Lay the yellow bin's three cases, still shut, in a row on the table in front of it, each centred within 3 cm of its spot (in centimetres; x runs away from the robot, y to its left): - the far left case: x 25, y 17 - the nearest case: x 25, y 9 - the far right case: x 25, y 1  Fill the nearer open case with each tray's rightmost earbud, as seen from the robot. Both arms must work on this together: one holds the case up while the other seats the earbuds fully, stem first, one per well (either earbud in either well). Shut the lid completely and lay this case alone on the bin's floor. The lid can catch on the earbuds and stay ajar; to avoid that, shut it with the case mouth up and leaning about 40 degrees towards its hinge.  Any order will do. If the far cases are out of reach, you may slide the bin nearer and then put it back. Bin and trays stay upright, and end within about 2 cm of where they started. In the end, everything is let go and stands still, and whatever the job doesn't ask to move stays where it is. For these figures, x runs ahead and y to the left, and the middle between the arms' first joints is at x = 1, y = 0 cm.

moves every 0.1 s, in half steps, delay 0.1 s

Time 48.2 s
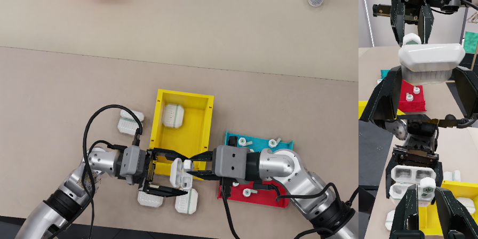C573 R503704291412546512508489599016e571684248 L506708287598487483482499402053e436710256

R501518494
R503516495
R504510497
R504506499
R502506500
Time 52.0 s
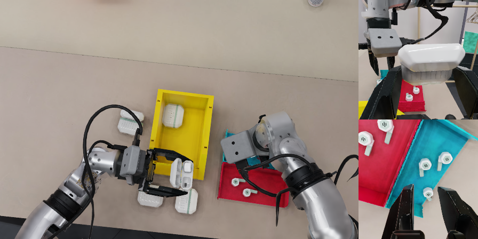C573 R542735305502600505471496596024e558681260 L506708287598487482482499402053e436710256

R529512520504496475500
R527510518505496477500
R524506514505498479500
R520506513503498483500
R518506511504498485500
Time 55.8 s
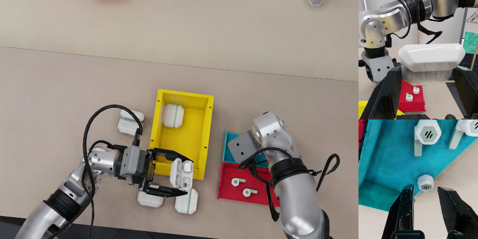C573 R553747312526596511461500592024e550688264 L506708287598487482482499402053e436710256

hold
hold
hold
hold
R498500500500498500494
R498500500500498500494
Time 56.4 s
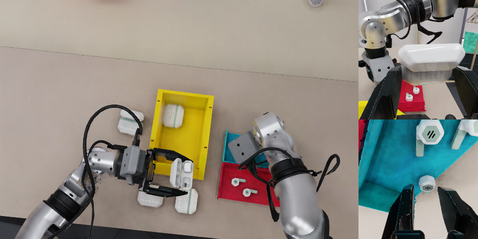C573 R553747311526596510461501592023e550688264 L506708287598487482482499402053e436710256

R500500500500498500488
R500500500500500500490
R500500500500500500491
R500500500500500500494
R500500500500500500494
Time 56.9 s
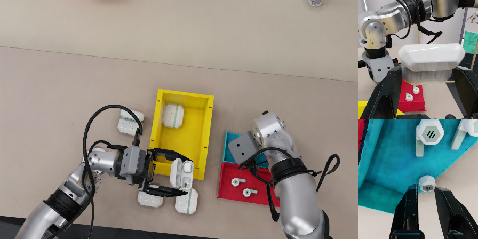C573 R553747311526596511461501592016e550688264 L506708287598487482482499402053e436710256

R498482498500500500504
R496466499
R490446498
R486436500
R488456500
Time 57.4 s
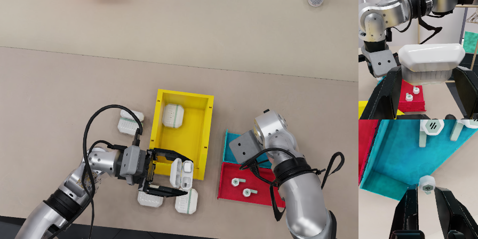C573 R554740311528595511460501592016e552685264 L506708287598487482482499402053e436710256

R488480500
R490494502
R492494501
R494492503
R492492503
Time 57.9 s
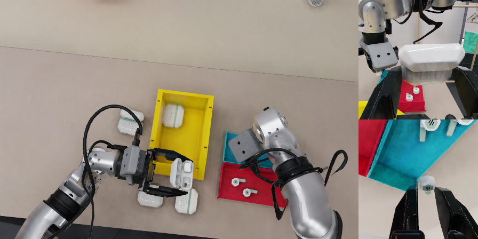C573 R553738311528595510460502592016e553683263 L506708287598487482482499402053e436710256

R496494503
R498496502
hold
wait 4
R488488490498506512500
R475476480496510525500
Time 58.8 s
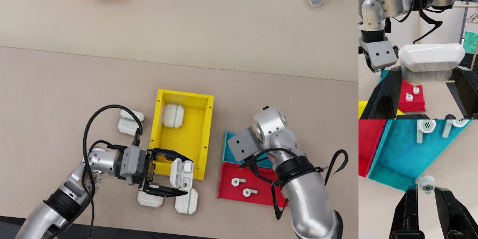C573 R552737311526596510461500592016e553682263 L506708287598487482482499402053e436710256

R459466470494514537500
R448464466492514542500
R446460464493516544500
R444458464493516546500
R444458462493516546500
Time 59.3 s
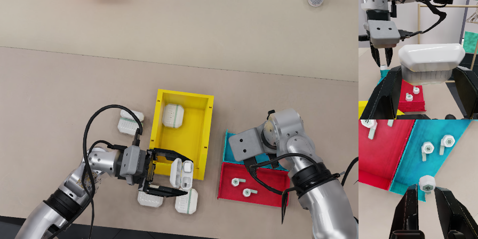C573 R545730305501600505474496596016e560678259 L506708287598487482482499402053e436710256

R444458462493516546500
R443458460491516546500
R443460460491516548500e526484474
R446460462491516548500e526486472
R445460460491516546500
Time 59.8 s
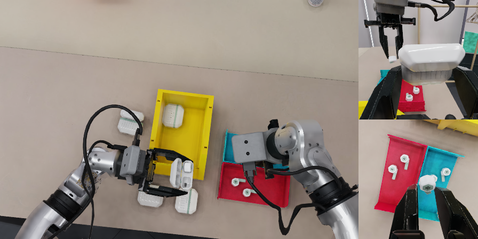C573 R536720297469595503491494599016e566675253 L506708287598487482482499402053e436710256

R445462460491514546500
R445458460491516546500
R445458460491516546500
R445456460493516546500
R447456460493516548500
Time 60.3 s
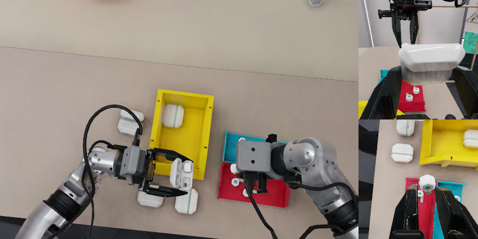C573 R526711290441581505507498600016e572674246 L506708287598487482482499402053e436710256

R447454460493514548500
R447452462491514548500
R447452462491514546500
R444462468494512537500
R446472476496508529500
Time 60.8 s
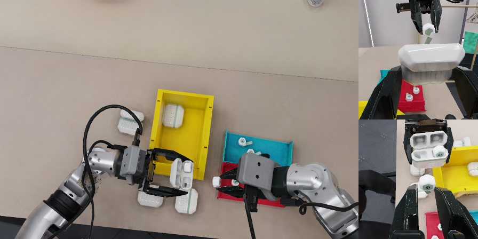C573 R516702282420559511519507598016e576674239 L506708287598487482482499402053e436710256

R451482485497506523500
R466488489497504517500
R470496492498500510500
R475500496
R475502498
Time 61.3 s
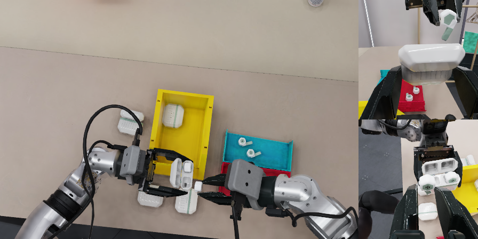C573 R508699280414549514522511597016e576675238 L506708287598487482482499402053e436710256

R480502499
R480502499
R482504499
R484504498
R491504497
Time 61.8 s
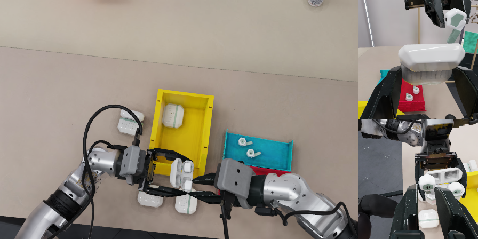C573 R504699281413548514521510597016e575676241 L506708287598487482482499402053e436710256

R495504497
R497504496
R497504496
R497502496
R497502496
R498502498
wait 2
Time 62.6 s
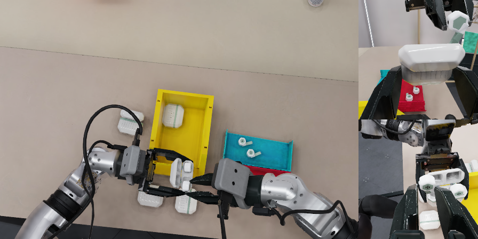C573 R503699280413548513521511597016e575676242 L506708287598487482482499402053e436710256

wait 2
R501504504502498498500
R503510506506494497500
R505516509506496497500
R506520513
R504520512
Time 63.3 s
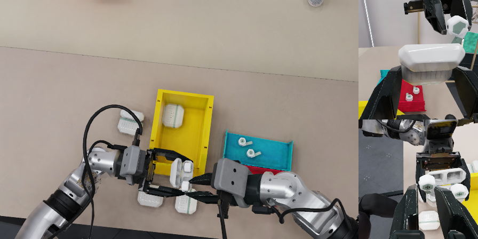C573 R503701281413548512519510598016e574677243 L506708287598487482482499402053e436710256

R504520512
R505514509
R503514508
R503514508
R503514508
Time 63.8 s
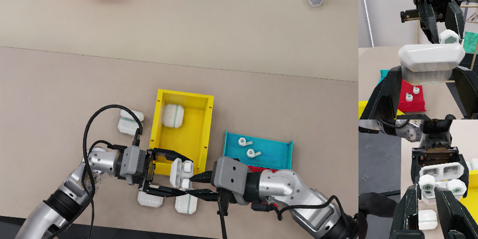C573 R503704282413548512519510598016e574679243 L506708287598487482482499402053e436710256

R503514508
R503516508
R503512506
R505506505
R503504504
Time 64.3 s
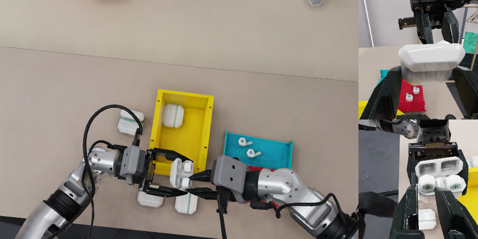C573 R503706283413548512519510598016e574680244 L506708287598487482482499402053e436710256

R503504504
R502502502
R502502502
hold
hold
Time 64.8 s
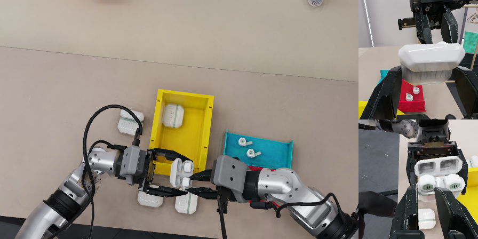C573 R503706283413548512519510598016e574680244 L506708287598487482482499402053e436710256

hold
hold
hold
R500500500500500500514
R500500500500500500508
hold
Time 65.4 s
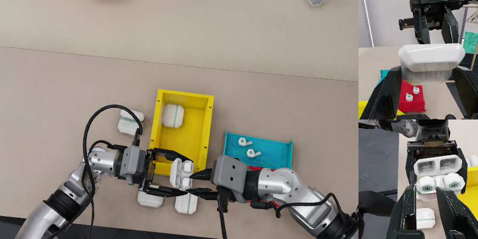C573 R503707283413548512519509598023e574680244 L506708287598487482482499402053e436710256

hold
hold
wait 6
R512492498
R522486497
R524478498508504501500 L501494506499496496500
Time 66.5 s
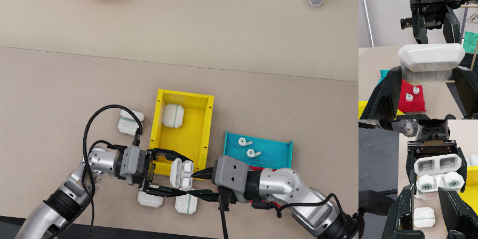C573 R505706283414549512519510598024e574679243 L506708287598487482482499402053e436710256

R516472500514508502500 L500488512500492490500
R506464501525516502500 L497478521501486482500
R498462500529522502500 L496468529502480475500
R490460500531524503494 L495464535504478471500
R484460500533524503494 L495462535504478471500
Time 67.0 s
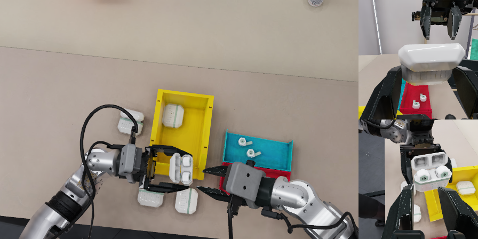C573 R508699285417546533533491594022e577676237 L506704290597476491491501400053e438712255

R478464499533526505488 L494464537504478471500
R476466500533526505489 L493464535504478471500
R470470503533526503491 L493466535502478471500
R471474507533526503500 L493466535502478471500
R469482509533526501500 L493466533502478471500
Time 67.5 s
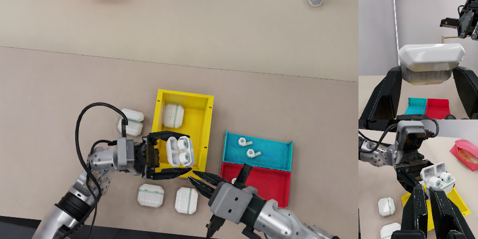C573 R503692286424533556548469582004e577675236 L505698297591458504506504400053e442716255

R472490512533528501500 L493466533504478471500
R472494516534530499500 L493464533504478473500
R477500520534530497500 L495466533504480473500
R488502516524522496500 L497476521503486483500
R495504519520518497500 L498480516504488485500
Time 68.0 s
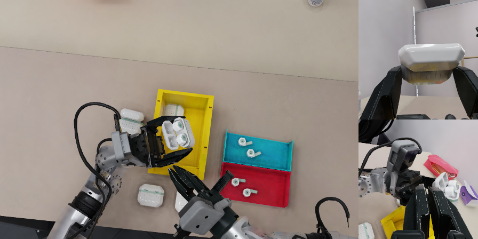C573 R496688288436515575562453563002e571679248 L504691304579441516522502402053e447719256

R495502519520518497500 L498482514504488487500
R489502518520516497500 L500480516504490485500
R495502517516516498500e472524527 L502486512502492490500
R497504517514514498500e477524520 L504488510503494491500
R497504517512512500500 L503490508503494493500
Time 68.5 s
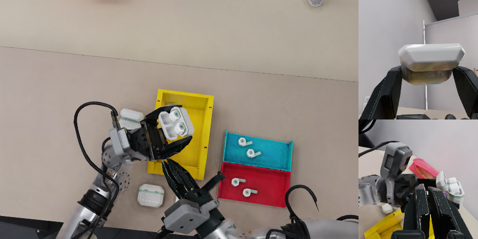C573 R493688292445505583568445548002e564683256 L503688308570432523531500405053e452720257

R495502517514510500500 L505488505503494493500
R496508515510510498500 L505490503503496495500
R497506509506506499500 L506492501
R501506506 L508496499
R502504502 L508498497
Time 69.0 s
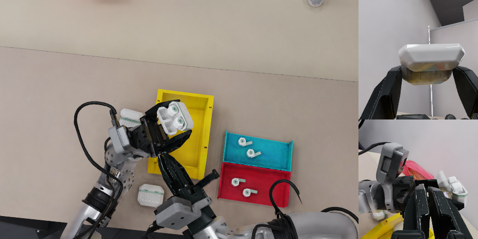C573 R492688294449500586570442541002e560685259 L502686310567430525534499406053e453720258

R502504500 L507498495
L507498495
L507498495
L507498495
L506500497
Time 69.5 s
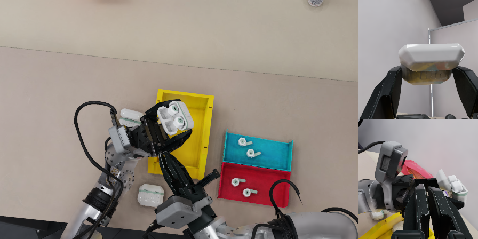C573 R493688294450499586571442541002e561686259 L502686310567430524534500406053e453720258

L506500497
hold
hold
hold
hold
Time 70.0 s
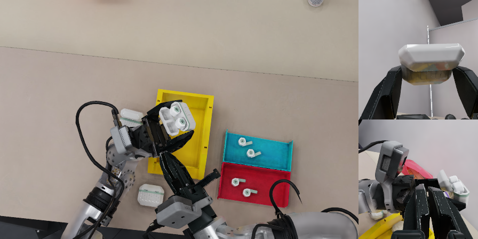C573 R493688294450499587571442540002e561686259 L503686310567430524534500406053e454720258

R495504519
R493508533
R492508542
R496504529
R499496522
R503492520
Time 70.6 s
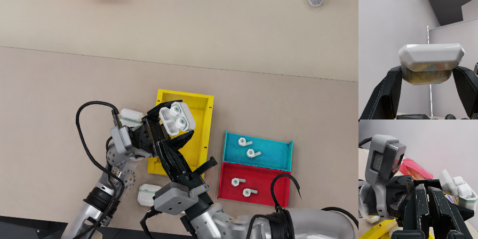C573 R492690300450500587570442541002e560687259 L503686310567430524533500406053e454720258

R505488519
R504486516
R511478517
R517474516
R516476514
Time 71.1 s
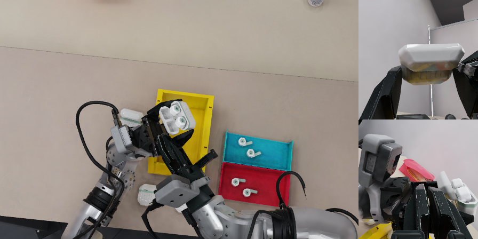C573 R492689303449501586570442542002e561686258 L503686310567430525534500406053e454720258

R509486507
R507488507
R507488507
R507488507
R507488507
